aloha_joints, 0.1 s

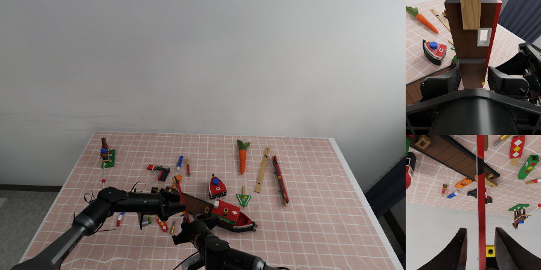R joints 67 84 -59 -52 38 -108, 251 16 200, 69 35 -64, -47 88 -1, 24. L joints -10 84 -54 -74 56 -99, 295 54 224, 25 -85 -46, -84 -43 34, 43. Camera -43 -37 890, 70 2 -71, 3 -100 0
[-0.171, 1.464, -0.946, -1.298, 0.971, -1.722, 0.43, 1.175, 1.472, -1.028, -0.915, 0.662, -1.885, 0.24]

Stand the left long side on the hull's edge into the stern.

[-0.171, 1.464, -0.946, -1.298, 0.971, -1.722, 0.00, 1.146, 1.521, -1.041, -0.943, 0.622, -1.875, 0.23]
